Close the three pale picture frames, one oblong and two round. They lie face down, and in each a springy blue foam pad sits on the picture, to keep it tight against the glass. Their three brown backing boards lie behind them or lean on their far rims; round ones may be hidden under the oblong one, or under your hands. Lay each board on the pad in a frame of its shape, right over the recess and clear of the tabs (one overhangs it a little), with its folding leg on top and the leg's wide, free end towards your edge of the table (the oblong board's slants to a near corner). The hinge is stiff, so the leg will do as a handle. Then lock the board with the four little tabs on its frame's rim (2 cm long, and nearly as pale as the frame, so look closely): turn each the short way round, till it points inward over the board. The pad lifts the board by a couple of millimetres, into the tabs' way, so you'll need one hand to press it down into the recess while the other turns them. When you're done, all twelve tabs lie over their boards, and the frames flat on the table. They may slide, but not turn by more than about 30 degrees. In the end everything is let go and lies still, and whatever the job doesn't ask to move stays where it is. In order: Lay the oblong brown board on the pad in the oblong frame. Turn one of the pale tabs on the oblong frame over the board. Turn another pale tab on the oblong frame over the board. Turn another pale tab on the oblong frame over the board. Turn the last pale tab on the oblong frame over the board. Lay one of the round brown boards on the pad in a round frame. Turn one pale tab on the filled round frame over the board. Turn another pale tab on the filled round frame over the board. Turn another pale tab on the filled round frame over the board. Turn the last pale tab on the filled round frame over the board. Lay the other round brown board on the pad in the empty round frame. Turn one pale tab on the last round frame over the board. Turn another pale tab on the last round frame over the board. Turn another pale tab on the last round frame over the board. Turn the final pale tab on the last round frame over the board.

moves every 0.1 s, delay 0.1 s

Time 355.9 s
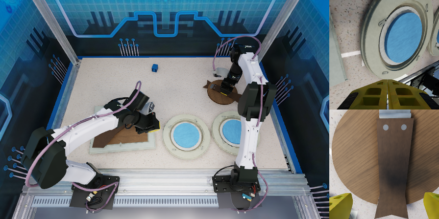C560 R584696397501600501553499585074 L492683331560580503579440507000

R500530506
R499526507
R499525507
R499522506
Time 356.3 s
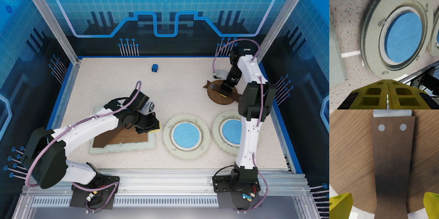C560 R584700397500600501554499584074 L492683331560580503579440507000

R499522505
R499522504
R499522504
R499523504
